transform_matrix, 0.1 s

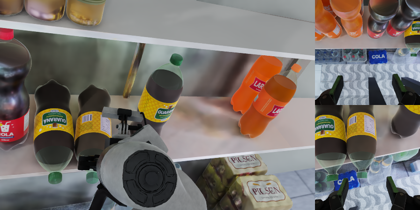R 370 19 161, 60 -12 -79, -17 -98 1, 68. L 345 409 400, 46 0 -89, 2 -100 1, 85. Camera 3 204 718, 63 -44 -64, -31 -90 31
right matrix: 0.777 -0.175 0.605 0.370 -0.131 -0.985 -0.116 0.019 0.616 0.011 -0.788 0.161; gripper: 0.068
left matrix: 0.886 0.017 0.463 0.345 0.022 -1.000 -0.005 0.409 0.462 0.014 -0.887 0.400; gripper: 0.085

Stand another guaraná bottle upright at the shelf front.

right matrix: 0.812 -0.182 0.554 0.362 -0.147 -0.983 -0.108 0.034 0.565 0.006 -0.825 0.091; gripper: 0.069
